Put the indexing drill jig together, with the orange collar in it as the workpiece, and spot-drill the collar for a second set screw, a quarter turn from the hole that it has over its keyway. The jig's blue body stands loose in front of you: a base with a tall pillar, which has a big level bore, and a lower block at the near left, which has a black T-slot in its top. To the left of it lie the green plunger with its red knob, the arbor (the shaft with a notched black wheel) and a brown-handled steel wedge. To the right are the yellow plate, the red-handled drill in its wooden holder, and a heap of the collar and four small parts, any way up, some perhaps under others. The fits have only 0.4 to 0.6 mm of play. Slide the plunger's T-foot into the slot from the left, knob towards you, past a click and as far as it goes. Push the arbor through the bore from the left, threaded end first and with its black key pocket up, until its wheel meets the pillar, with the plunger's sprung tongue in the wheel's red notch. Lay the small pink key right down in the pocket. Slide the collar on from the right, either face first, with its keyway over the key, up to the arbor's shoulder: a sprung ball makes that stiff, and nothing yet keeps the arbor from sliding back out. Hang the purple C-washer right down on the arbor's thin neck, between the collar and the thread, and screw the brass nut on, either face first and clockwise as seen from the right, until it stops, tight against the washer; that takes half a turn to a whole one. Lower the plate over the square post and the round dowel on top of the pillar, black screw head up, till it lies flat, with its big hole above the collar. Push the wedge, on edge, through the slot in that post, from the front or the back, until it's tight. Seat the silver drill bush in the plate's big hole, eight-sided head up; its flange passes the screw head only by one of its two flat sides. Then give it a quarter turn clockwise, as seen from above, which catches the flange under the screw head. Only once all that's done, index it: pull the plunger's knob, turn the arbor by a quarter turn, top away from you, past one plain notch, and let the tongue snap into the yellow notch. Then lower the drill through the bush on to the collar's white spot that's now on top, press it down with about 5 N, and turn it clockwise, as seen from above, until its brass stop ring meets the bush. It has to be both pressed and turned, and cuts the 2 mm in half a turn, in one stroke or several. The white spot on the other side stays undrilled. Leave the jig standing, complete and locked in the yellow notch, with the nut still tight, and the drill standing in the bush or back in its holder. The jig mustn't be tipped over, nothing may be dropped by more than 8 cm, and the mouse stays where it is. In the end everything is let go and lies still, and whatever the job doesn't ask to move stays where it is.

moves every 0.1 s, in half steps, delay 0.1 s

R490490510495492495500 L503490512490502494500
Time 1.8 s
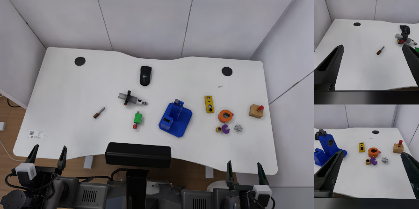C568 R571677270506511599600502494092 L406680284507513599600495494092

R478480521490484490500 L503480524483502487500
R471474535483476487500 L513474542472504486500
R471474543478474484500 L524478554464508485500
R464478551479468486500 L529488565461504488500
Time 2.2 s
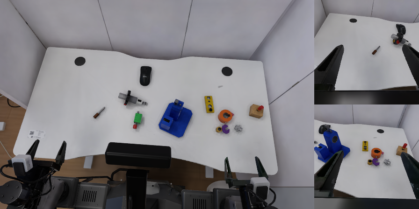C568 R567673275496519598600494505092 L408675289510523597599486493092

R463482555479468488500 L536498572459502491500
R473492535486478493500 L523506550472500496500
R477496536489480494500 L557512545475516499500
R471494545488474492500 L551512554475504497500
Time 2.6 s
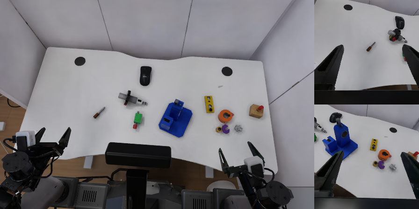C568 R561670283480531593596489525092 L412674299512541591598479497092

R486498546488486492500 L547512545479506498500
R480502541490482494500 L546522543480504502500
R473504543490476494500 L549524547480500502500
R474506549489478494500 L560528550480502502500
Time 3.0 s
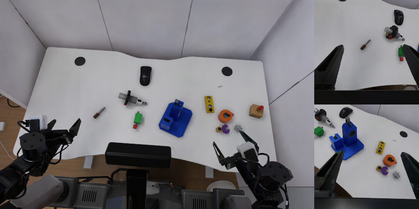C568 R556670291469539587591486539092 L420676308514551585597477498092

R474512551489478496484 L563534546480502504460
R470516550489474496484 L564540539481502506460
R472522551489476496491 L568542538483502508469
R483514532494486499500 L544532525489502506487
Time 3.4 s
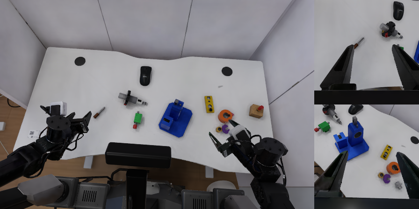C568 R551672301458546578584486553077 L431680316513560579598479501055

R481518533494484499500 L546536521489502506500
R472522541494476499500 L553540519489500505500
R468534552491474498500 L566546522489502506500
R481524533494484499500 L544536515491502506500
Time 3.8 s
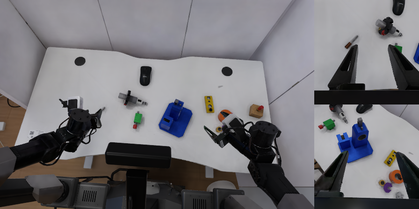C568 R547676308449550570576488564076 L440686320511566575598482502047

R478528531494484501500 L543538511493502506500
R472534539496478501500 L552544511493500506500
R467550546492476500500 L564554511492502508500
R478534529492484502500 L544540505493502506500
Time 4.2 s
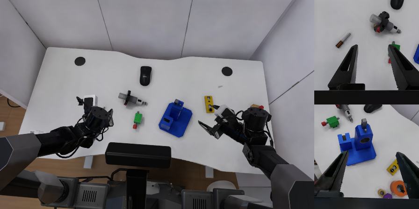C568 R543682316441553561567490574076 L449693322509569572599485502047

R477536527495484503500 L543544501493502506500
R472544531497478503500 L549548501495500507500
R469562535492476502500 L559558499496502509500
R478542523494486501500 L540544497495502507500
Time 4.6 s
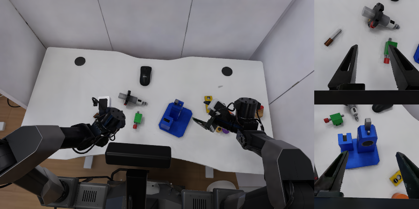C568 R538690322433554551557493582076 L457701323506572569599489502047

R478540521497486503500 L538546494495502507500
R470544523497482505500 L543552493497500507500
R467562528495482505500 L552564486495502507500
R479542515497488505500 L537548490497502507500
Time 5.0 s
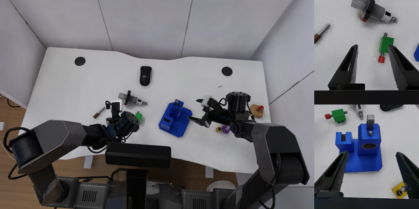C568 R534699327427554542548497587076 L465709322504573568600493501047

R482528510497492503500 L532544489499502506500
R480518511 L532544489499500504500
R477520509 L534546488499502504500
R481520506498496502500 L526542490499502506500
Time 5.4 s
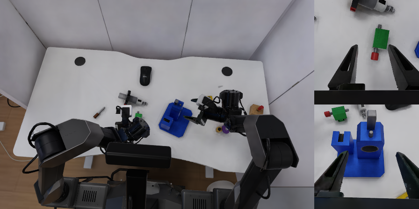C568 R530705330425554538545499590076 L471717320502574567600497500047

R488512503 L517528494
R492506502 L514524499
R494500501 L511522504500500502500
R496500499 L509522504
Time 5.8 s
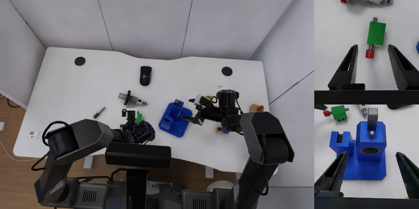C568 R529707330424554537544500590076 L474722319501575567600499499047

L507518505
L507514505
L504512507
L502512510
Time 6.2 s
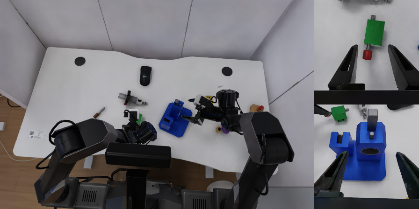C568 R529707330424554537544500590076 L476725319501575567600500499047

L501514512498500500500
L498510509
L499504506
L501502504
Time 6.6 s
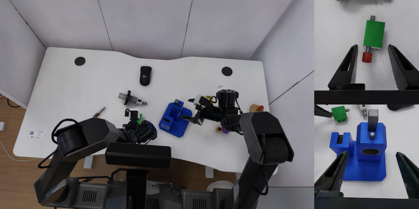C568 R529707330424554537543500590076 L476726320501575566600501498047

L501502504
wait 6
R493508504 L499506504500508500500
R485516505500500498500 L498512509500518500500
R477522507 L491518514498518500500
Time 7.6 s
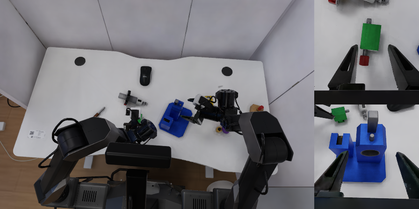C568 R528708331424553537543499590076 L477727322505575567600500493047

R475518509 L489520515498514500500
R481514508 L492516512500510500500
R486510509 L494516510
R490508508 L496514509
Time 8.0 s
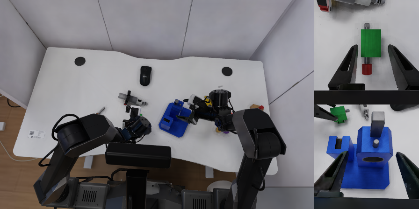C568 R523711332424554536543500590076 L477729324512574566599499484047

R489508506 L498514511500500500500
R491506506 L502510510
R495504505500502500467 L500512510
R501502504500502500467 L500512510
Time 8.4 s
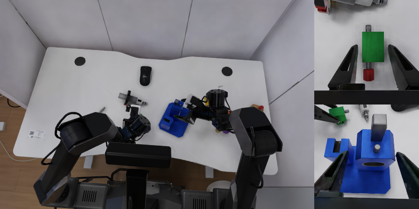C568 R521712333424554536543500590070 L477732326512575566599499483047

R502500502500500498481 L500512508
R502500500500500500490 L499508504500502500473
R502500500500500500490 L500504500500502500473
R500500500500500500490 L498502498498500500485
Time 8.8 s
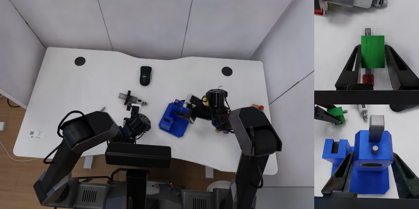C568 R521713333424554537543499590055 L478733328513574566598498482033

L498500498498500502489
L498500498500500502489
L497502497500500500489
hold
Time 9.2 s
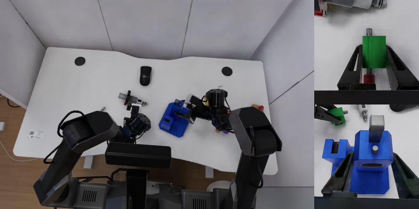C568 R521713333424554537543499590055 L478733328513574566598498482032

hold
L500488498
L501476496
L524456499500510500490
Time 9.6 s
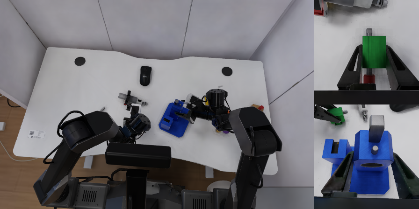C568 R521713333424554537543499590055 L477733327512575565598499482032

L548436504502518498490
L584420510505526493490
L601418511506532490490
L585436506506526490490
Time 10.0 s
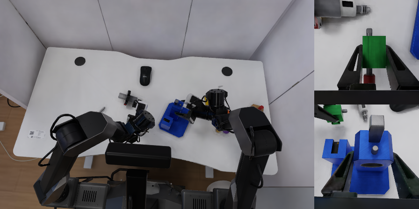C568 R521713333424554537543499590055 L485725327519577561595502469032

L556456504505516493490
L535472501503510495490
L529478502501508496490
L525482501502506498490
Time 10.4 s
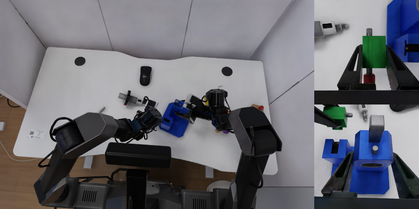C568 R521713333424554537543499590055 L495719327527576559591500458032

L523484501
L522488497503500497490
L520490498
L520492496
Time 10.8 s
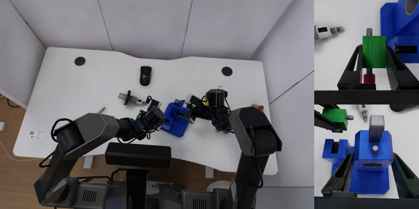C568 R521713333424554537543499590055 L498717327529576559590500457032

L520492498
L516492499
L511492502
L507492503
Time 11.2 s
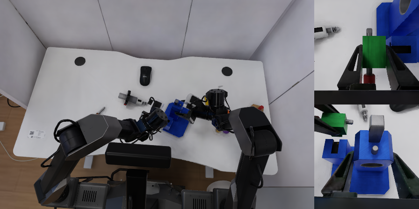C568 R521713333424554537543499590055 L500718326529576559590500456032

L507490503
L507490505
L507490505
L505492503
L502496502
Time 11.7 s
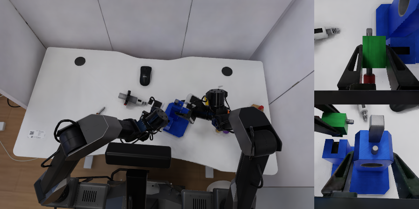C568 R521713333424554537543499590055 L500717326529575559590499457032

L502496502
hold
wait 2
L502496502502498498490
L505494503
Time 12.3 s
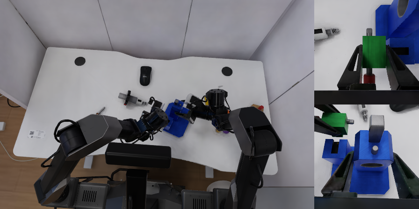C568 R521713333424554537543499590055 L500717326529575560590499457032

L507496503501498496490
L508498500
L508500498
L507502494
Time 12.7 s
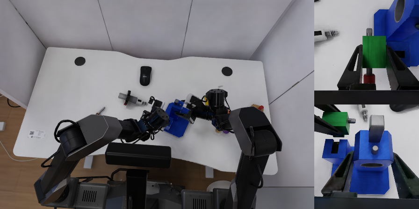C568 R521713333424554537543499590055 L502715326531573561591497458032

L503506495
L500508498
L498506498
L498506498
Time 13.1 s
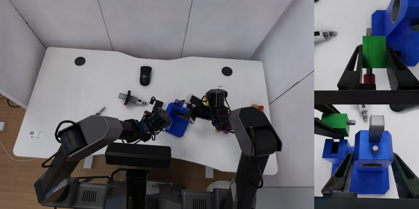C568 R521713333424554537543499590055 L503715326531573561591497458032

L498506498
L498506500
hold
hold
hold
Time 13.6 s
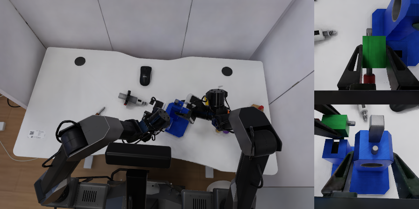C568 R521713333424554537543499590055 L503716326530574561591497458032

hold
L500500500
L502502498498500502490
hold
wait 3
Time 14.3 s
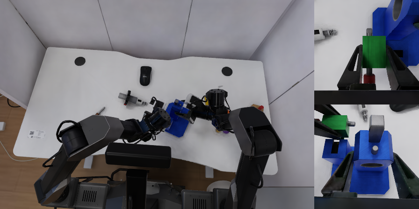C568 R521713333424554537543499590055 L502716326529574560591498458032

L503496497
L505494497
L507496496500502498490
L509500496
L507506496500502498490
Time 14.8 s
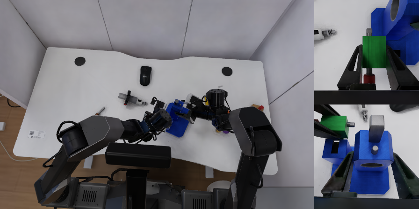C568 R521713333424554537543499590055 L503716325529574560591498458032

L505510497
L502508498
L502504498500502498490
L503500497
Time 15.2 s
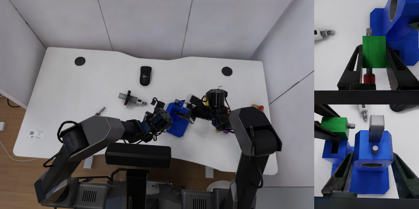C568 R521713333424554537543499590055 L504716325530574560591497458032

L505494497499502496490
L507498496
L507502496
L505502497
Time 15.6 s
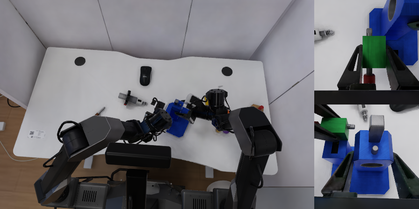C568 R521713333424554537543499590055 L504716325531574560590497457032

L505500497
L505500497
L505498497
L505500497
L505500497
L503500497
L504498499
L504498499
L504500499
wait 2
L507498496
L511498494500502502490
L518498490
L522498489
L516500490
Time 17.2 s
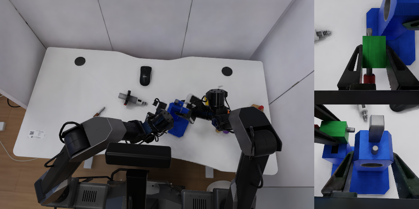C568 R521713333424554537543499590055 L506716324531574560590497457032

L516500490
L518500490
L520498489
L520498489500500500490
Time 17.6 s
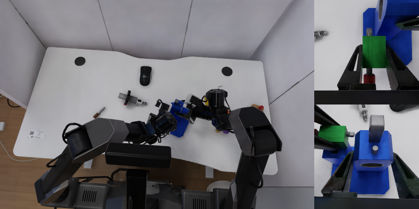C568 R521713333424554537543499590055 L508716323530574560590498457032

L520498489
L515498493
L505500495
L503498497
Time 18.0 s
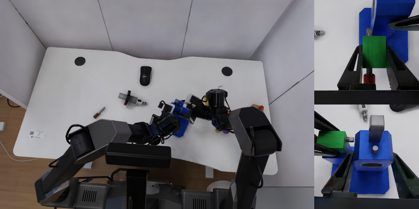C568 R521713333424554537543499590055 L510716322529574560591499458032

L500498500
hold
hold
hold
hold
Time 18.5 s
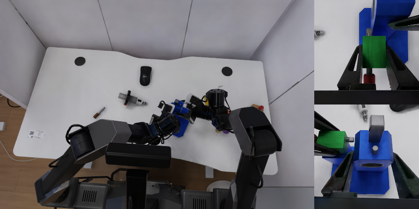C568 R521713333424554537543499590055 L510716322530574560591498457032

L500500500500500498514
L500496502502498498514
L498496502502496500510
L491500504
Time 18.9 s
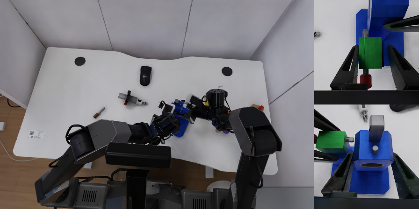C568 R521713333424554537543499590055 L512715322532573560590496457044

L491500504
L489502505
L489502505
L489502505
L491502504
L493502504
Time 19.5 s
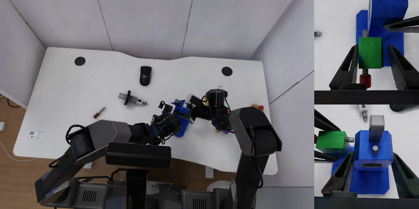C568 R521713333424554537543499590055 L512715322532573561591496458045

L495500503
L497500503
hold
hold
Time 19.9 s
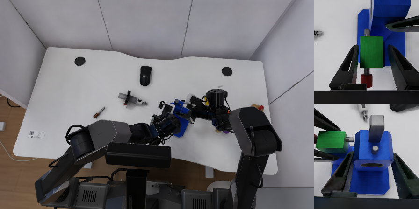C568 R521713333424554537543499590055 L511715322531573561591497458045

hold
L491488488500502502500
L485476477499504504500
L474468485503512505500
L469464497510522506500
L457472511512528510500
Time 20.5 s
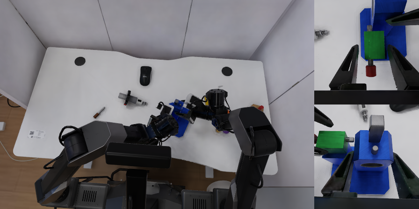C568 R521713333424554537543499590055 L508711320532573561588501452045

L450478525515528511500
L445484530515528511500
L443488531515528511500
L443490531515530513500
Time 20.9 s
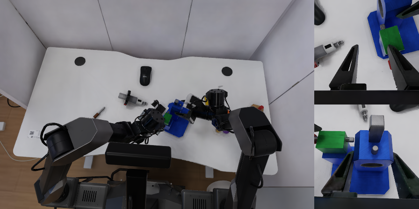C568 R521713333424554537543499590055 L500708323539570560574515434045

L443492531515530513500
L443496531515528513500
L441498531515528513500
L441502529515528513500
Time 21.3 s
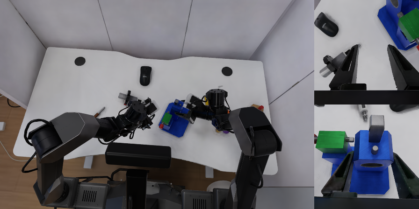C568 R521713333424554537543499590055 L491706328547567557554529421045

L441504531515526513500
L441508529515528513500
L441510529515528513500
L439516530514526515500
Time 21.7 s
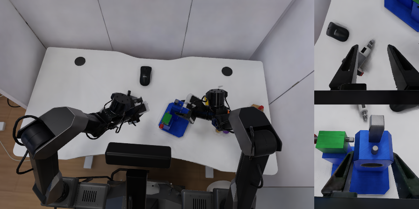C568 R521713333424554537543499590055 L481707333553565553531543416045

L441520529514528515500
L441520531514528515500
L441522531512528516500
L441528531511528514500
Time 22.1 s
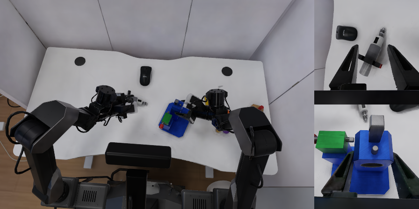C568 R521713333424554537543499590055 L472709339559565548506556417045

L442530533511526514500
L441534531512526516500
L445532530511526514500
L462524521506514507500
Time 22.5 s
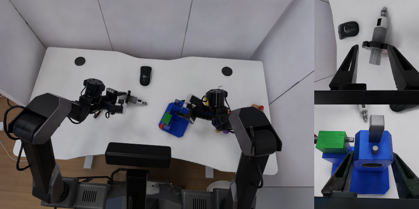C568 R521713333424554537543499590055 L462713344562566542482564425045

L467526517504512507500
L472526514506518509500
L473526516506514507500
L480520511503508503500
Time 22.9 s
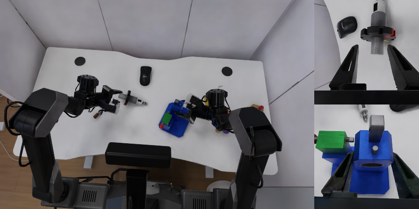C568 R521713333424554537543499590055 L457716347563568538470567432045

L489522506501506504500
L495522507500506502500
L499522506500506502500
L499518504
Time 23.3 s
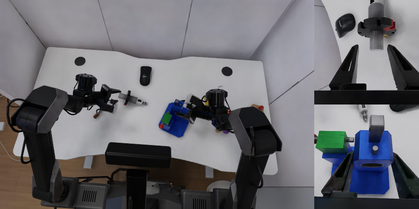C568 R521713333424554537543499590055 L455719349563568537465568435045

L503516503
L507514505
L511516506
L509512504
